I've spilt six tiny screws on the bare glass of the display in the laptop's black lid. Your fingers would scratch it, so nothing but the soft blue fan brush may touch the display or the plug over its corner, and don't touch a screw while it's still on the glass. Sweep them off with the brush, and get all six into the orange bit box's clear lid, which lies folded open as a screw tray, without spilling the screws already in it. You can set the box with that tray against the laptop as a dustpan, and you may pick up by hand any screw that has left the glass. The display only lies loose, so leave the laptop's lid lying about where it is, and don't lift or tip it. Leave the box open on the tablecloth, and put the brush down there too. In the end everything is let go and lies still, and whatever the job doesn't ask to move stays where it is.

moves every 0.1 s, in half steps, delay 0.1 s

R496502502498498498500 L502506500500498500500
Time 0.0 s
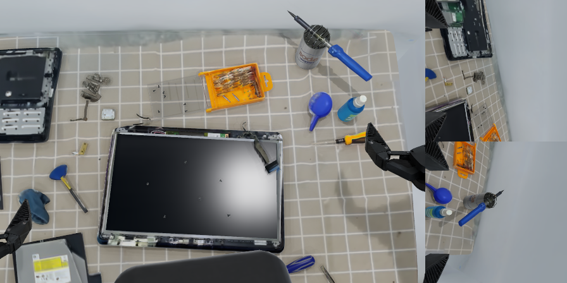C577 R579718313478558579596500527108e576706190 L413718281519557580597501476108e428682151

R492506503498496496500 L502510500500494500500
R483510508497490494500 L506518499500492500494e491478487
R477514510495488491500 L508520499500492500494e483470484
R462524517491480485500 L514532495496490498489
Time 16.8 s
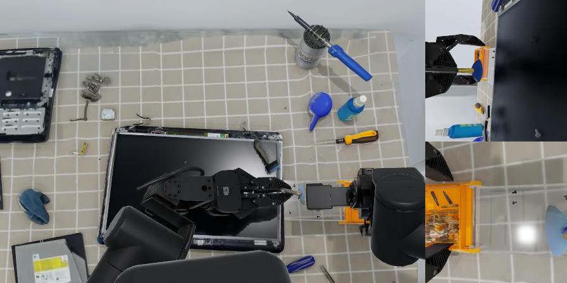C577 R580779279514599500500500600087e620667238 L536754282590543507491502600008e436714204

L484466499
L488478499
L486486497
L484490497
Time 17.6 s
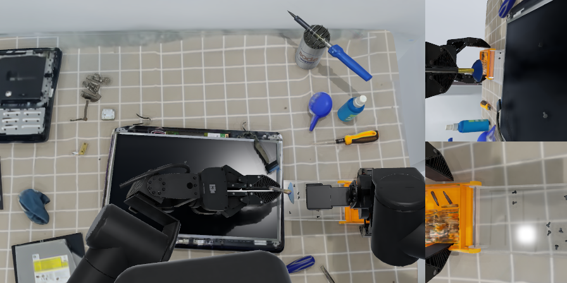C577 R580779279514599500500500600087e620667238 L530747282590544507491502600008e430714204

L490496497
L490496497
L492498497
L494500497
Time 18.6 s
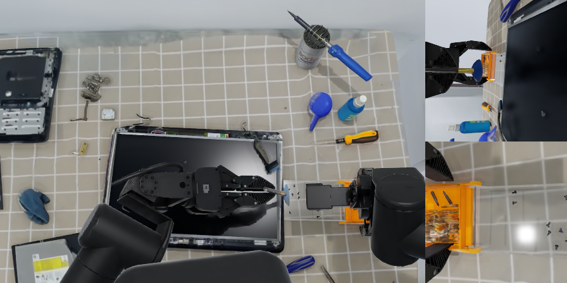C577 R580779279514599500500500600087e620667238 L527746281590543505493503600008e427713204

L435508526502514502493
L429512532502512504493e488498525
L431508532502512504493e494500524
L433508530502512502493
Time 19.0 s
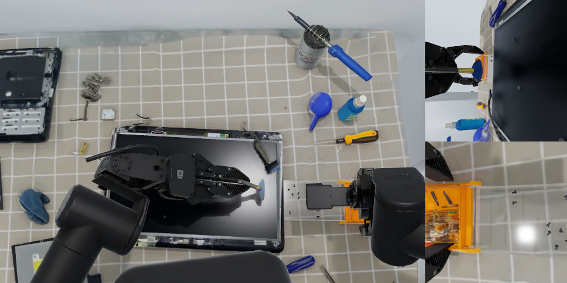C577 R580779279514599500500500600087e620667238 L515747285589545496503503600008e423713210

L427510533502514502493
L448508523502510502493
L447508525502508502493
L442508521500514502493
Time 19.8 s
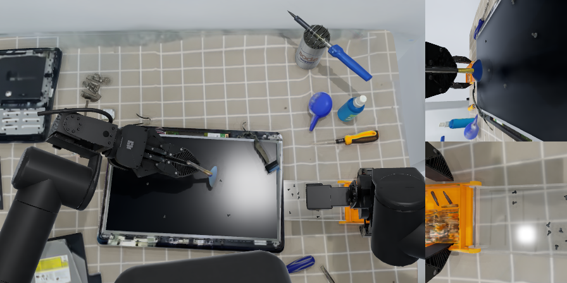C577 R580779279514599500500500600087e620667238 L492751293586547481520502598008e415709223

L485520513
L512524503
L539518488
L552508483
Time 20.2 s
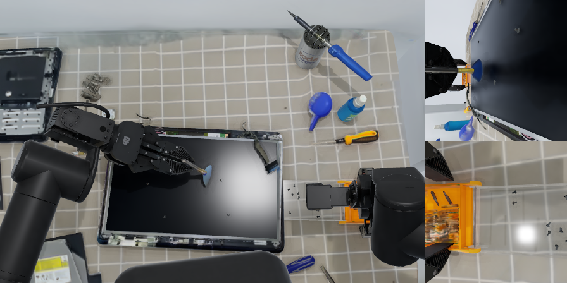C577 R580779279514599500500500600087e620667238 L491754294585548479523502597008e417709225

L560502479
L560500479
L560502477
L560502477
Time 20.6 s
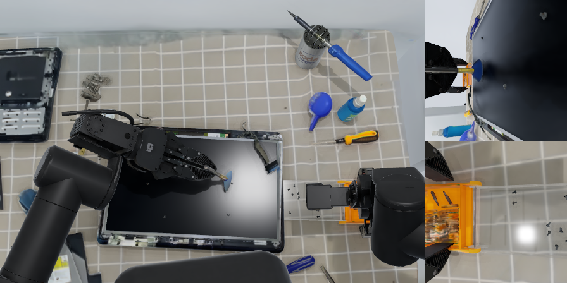C577 R580779279514599500500500600087e620667238 L502755291585548479523502597008e421711224

L560502477e512504499
L560502479e510502501
L562504478
L570502476
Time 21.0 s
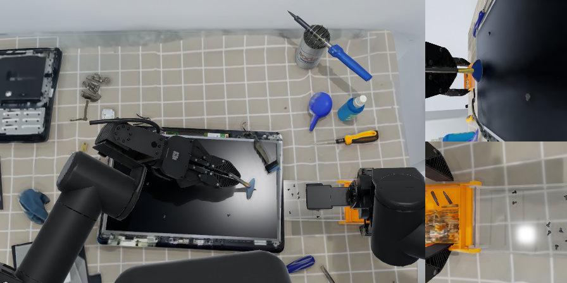C577 R580779279514599500500500600087e620667238 L513755288585548479523502597008e424712223

L548502480
L548502480
L558504481
L571502474e524502506
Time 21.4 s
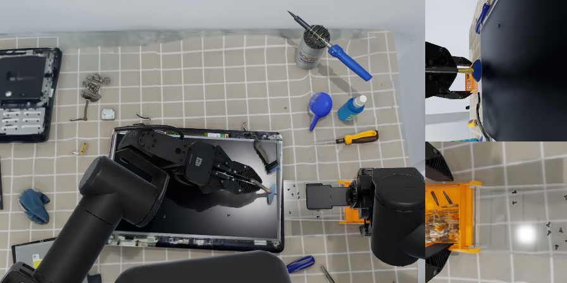C577 R580779279514599500500500600087e620667238 L524755285585548479523502597008e429713223

L558492477e513500507
L548482482
L519472490502498498493
L491470493502494498493
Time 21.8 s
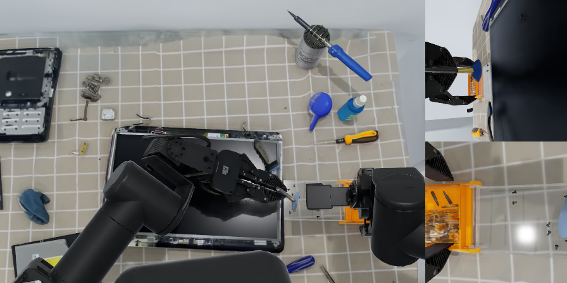C577 R580779279514599500500500600087e620667238 L535753281585548479523502597008e432714223

L455486488500484500493
L438496480500476500493
L438506474498478502493
L440504474498478500493
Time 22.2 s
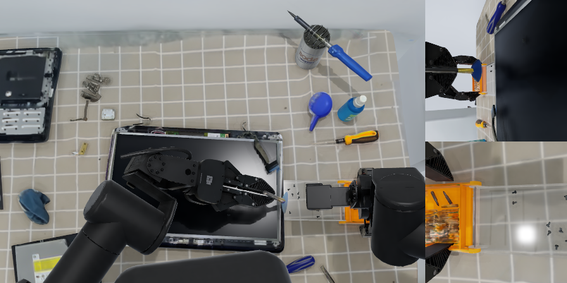C577 R580779279514599500500500600087e620667238 L526750278587548489512501599008e426713212

L436502476500474500493
L428504471498472500493e484478390
L429502469498472500493e496472387
L428504471498470500493
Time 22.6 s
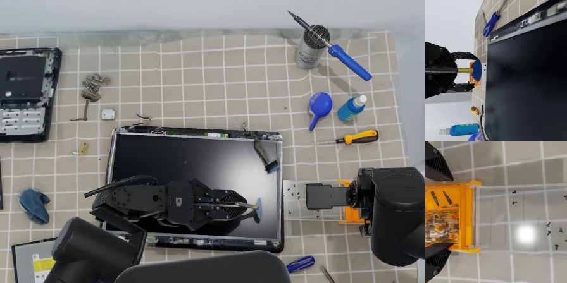C577 R580779279514599500500500600087e620667238 L513750274588548505493501600008e421710194

L430504471498472500493
L431504469498474500493
L428504471500472500493e513450407
L444506475498478502493e523460424
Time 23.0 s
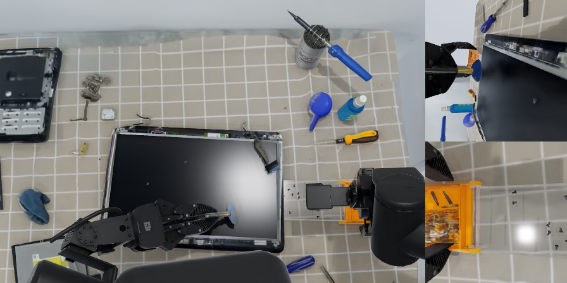C577 R580779279514599500500500600087e620667238 L499750270585547522474501597008e419702176

L467514483498484502493
L480518494500488500493
L504524498500494500493
L524524504
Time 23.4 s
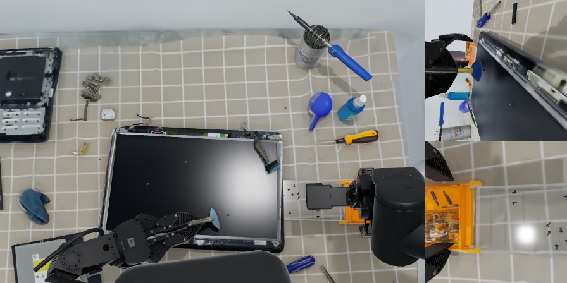C577 R580779279514599500500500600087e620667238 L493753267582548531464502593008e423697167

L545510514
L554502519
L560500520
L560498520
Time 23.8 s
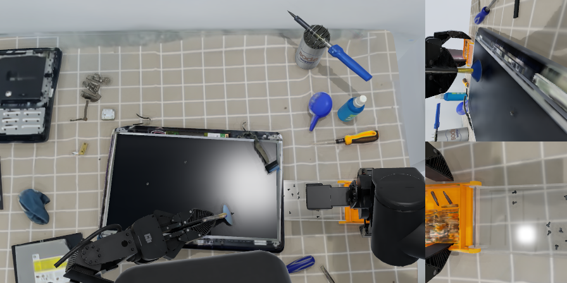C577 R580779279514599500500500600087e620667238 L501755270582548532463502593008e426701170

L560500520e503522536
L560500520e496522540
L565500518
L568502520
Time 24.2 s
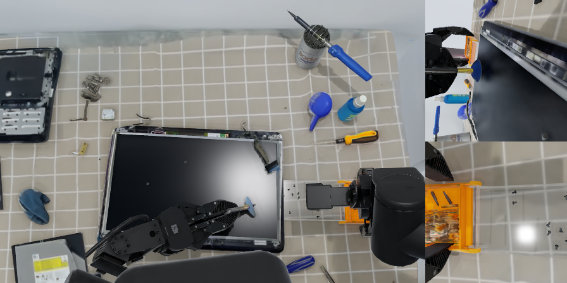C577 R580779279514599500500500600087e620667238 L513755274582548532463502593008e429705176

L572502523
L572502523e511524553
L570500521e503524558
L565494518
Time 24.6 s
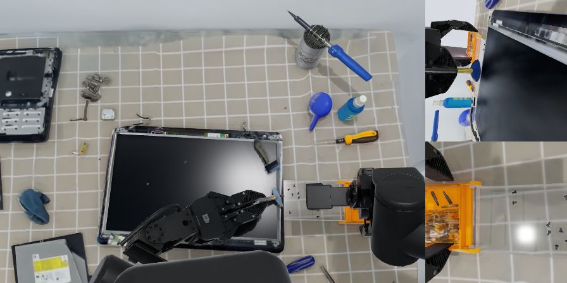C577 R580779279514599500500500600087e620667238 L526756278582548532462502593008e434709184

L565488518
L539490512
L502472500e474504520
L476456494e455498510
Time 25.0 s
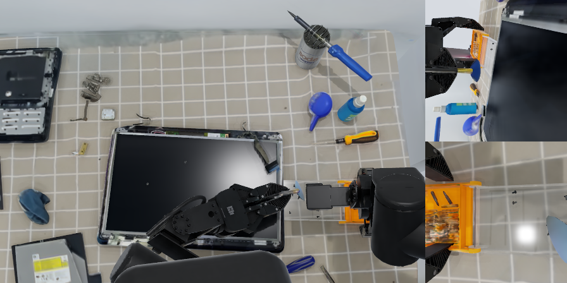C577 R580779279514599500500500600087e620667238 L535754281582548531463502593008e437712190

L467450491
L463460485
L473484487
L490496497
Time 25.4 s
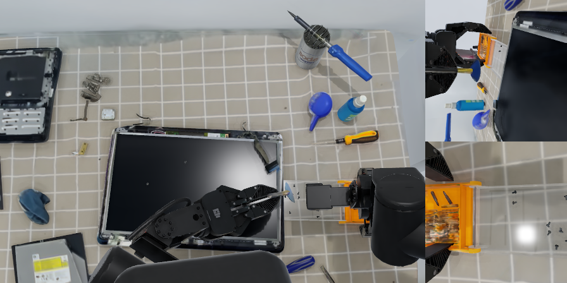C577 R580779279514599500500500600087e620667238 L529746279582548531464501593008e430711190

hold
hold
L490500497
L480502496
L456504494500504502493
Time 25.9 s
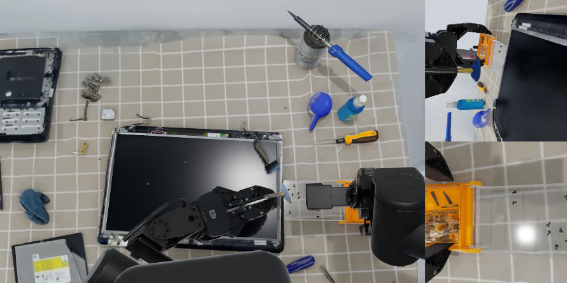C577 R580779279514599500500500600087e620667238 L527746278582548531463502593008e428710189

L436504492498506502493
L442506499
L440506496500504502493
L434504492500508502493e487484471
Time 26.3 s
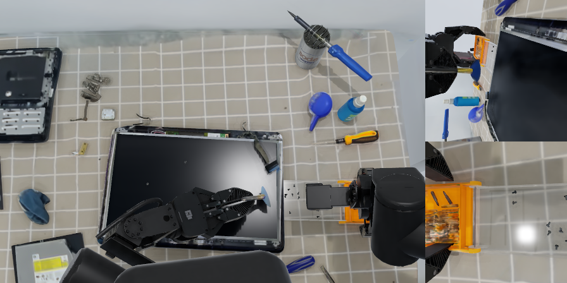C577 R580779279514599500500500600087e620667238 L517746277583548528467503594008e422708187

L422508495502506504493e493484465
L448506497
L446508495498502502493
L436504492498506502493
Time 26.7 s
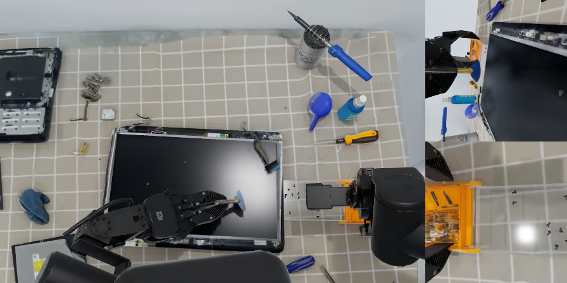C577 R580779279514599500500500600087e620667238 L505747275583549525471502596008e419705182

L420508495500506504493e500488476
L446508495e524496474
L446508497500500502493
L434506494500504502493
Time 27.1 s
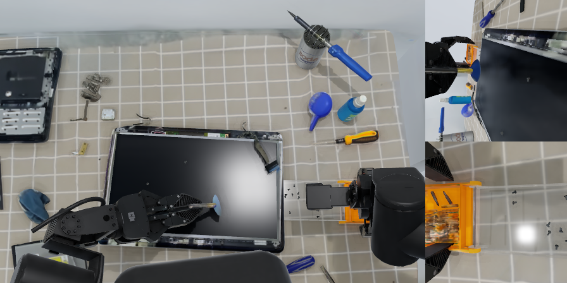C577 R580779279514599500500500600087e620667238 L493748274584550521475502597008e418703179

L420510493500504504493e497492488
L446508495e517500490
L448508497500502502493
L436506494500506502493
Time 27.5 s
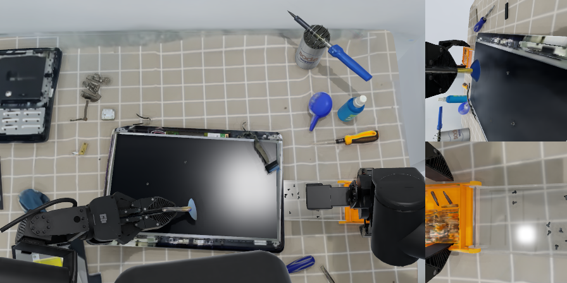C577 R580779279514599500500500600087e620667238 L481748272584551518478502597008e417702177

L420510495500506504493
L446508495e496498500
L446508495498502504493e500500500
L438506494498504502493
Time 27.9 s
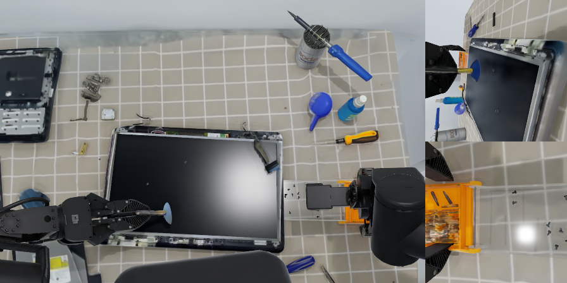C577 R580779279514599500500500600087e620667238 L469750271584553514482502598008e413700177

L434506496
L462516500502502502493
L488526499
L516522501
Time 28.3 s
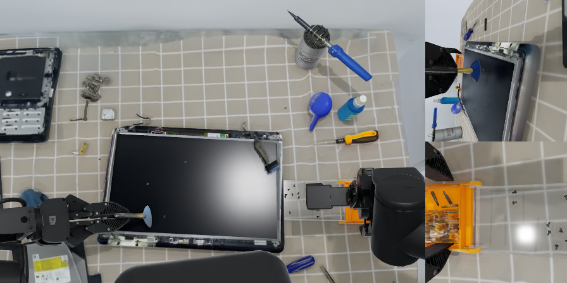C577 R580779279514599500500500600087e620667238 L460752270584553513484502599008e411700178

L536514503
L554506505
L560502506
L564498506
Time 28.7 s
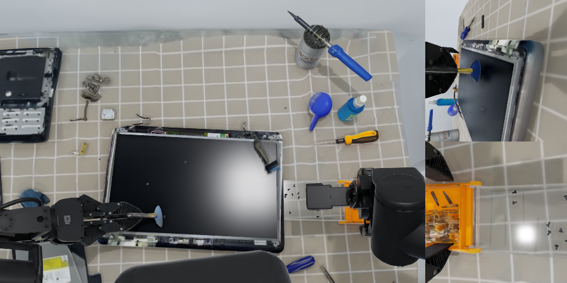C577 R580779279514599500500500600087e620667238 L466755270583554513483502599008e413701179

L564498506
L564498506
L564500506
L564500506
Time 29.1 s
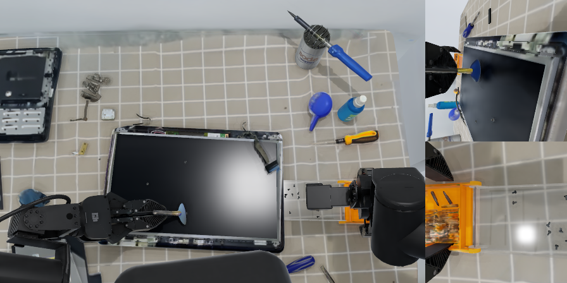C577 R580779279514599500500500600087e620667238 L478755272583554513484502599008e418704180

L564500506e508510517
L562500506e504510518
L562500504
L562500504
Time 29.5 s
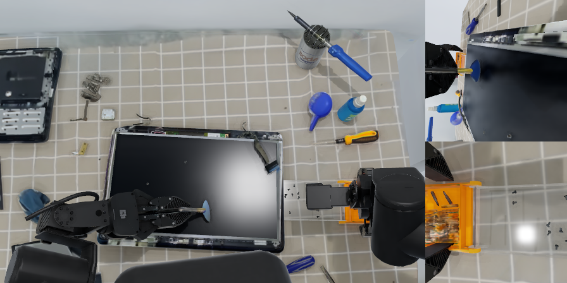C577 R580779279514599500500500600087e620667238 L490755273583554513483502599008e420706182

L564498504
L562498504
L564500506e508512527
L564500506e501512530
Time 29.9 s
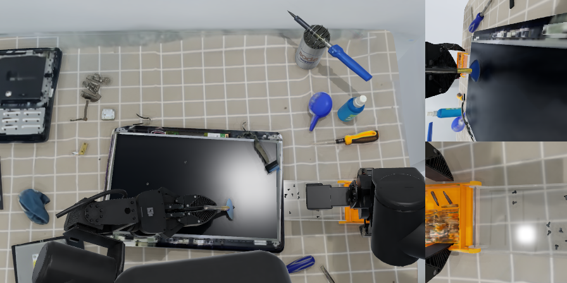C577 R580779279514599500500500600087e620667238 L502755274583554513483502599008e425708185

L562500504
L566500502
L570500504
L576500505e516514540
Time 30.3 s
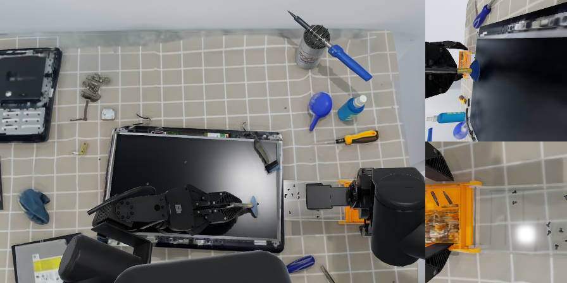C577 R580779279514599500500500600087e620667238 L514755275583554513483502599008e428710190

L578498507e512514545
L574500503
L570494504
L564490504
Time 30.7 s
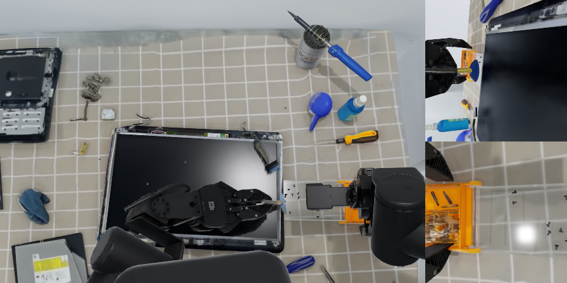C577 R580779279514599500500500600087e620667238 L529755277583554513483502599008e432713196

L540492504e497506536
L502474500e469502529
L472456499
L466450499
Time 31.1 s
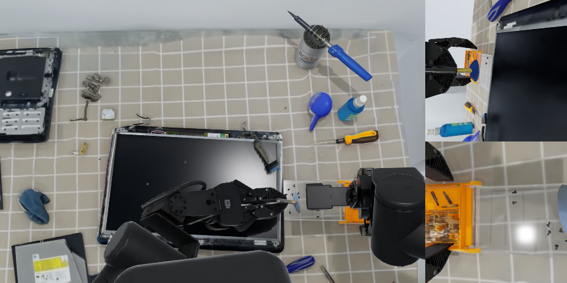C577 R580779279514599500500500600087e620667238 L533752277583554512484503599008e432714201

L458464498
L470486497e472494501
L490494499e483498506
hold
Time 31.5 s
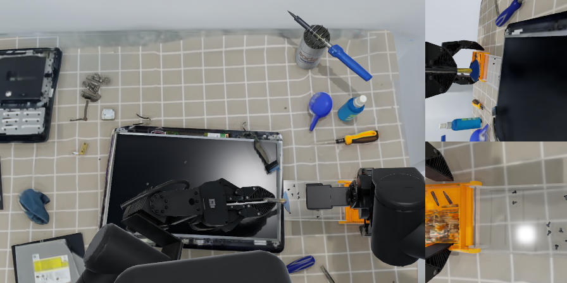C577 R580779279514599500500500600087e620667238 L527746276584553513484502599008e427713200

hold
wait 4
L492502501500502500493
L484502503
L457504510500504502493
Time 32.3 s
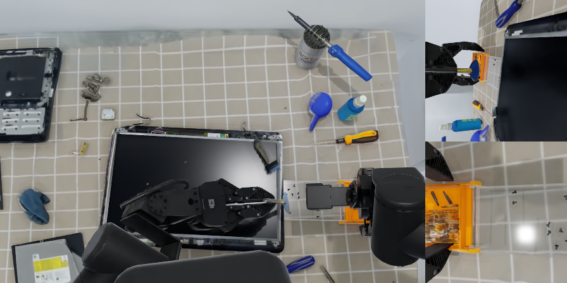C577 R580779279514599500500500600087e620667238 L527745276584553512485502599008e425712201

L436504514
L448504517502502502493
L449504513500504502493
L439504510500506500493e491494487
